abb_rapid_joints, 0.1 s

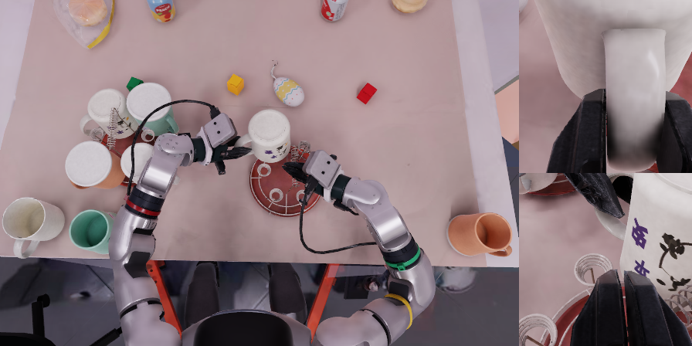R joints -42 -60 10 -17 56 48 37, 329 -84 171, 47 78 -41, 86 -51 2, 3. L joints -70 35 -34 29 -37 40 -54, 389 4 132, 24 -83 -51, -92 -36 15, 19. Camera 137 -5 853, 26 -3 -97, -2 -100 2
T_ROB_R: MoveAbsJ [-41.5,-60.2,10.3,-16.6,56.1,48.1,36.6], vmax, fine, tool0;
T_ROB_R: g_MoveTo 3.1;
T_ROB_L: MoveAbsJ [-70.1,35.2,-34.1,28.9,-36.8,40.1,-54.4], vmax, fine, tool0;
T_ROB_L: g_MoveTo 19.3;

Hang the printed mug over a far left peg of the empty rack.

T_ROB_R: MoveAbsJ [-40.8,-60.7,10.5,-15.8,56.2,49.0,36.4], vmax, fine, tool0;
T_ROB_R: g_MoveTo 2.6;
T_ROB_L: MoveAbsJ [-69.0,35.4,-35.3,26.2,-35.2,39.5,-52.4], vmax, fine, tool0;
T_ROB_L: g_MoveTo 0.0;
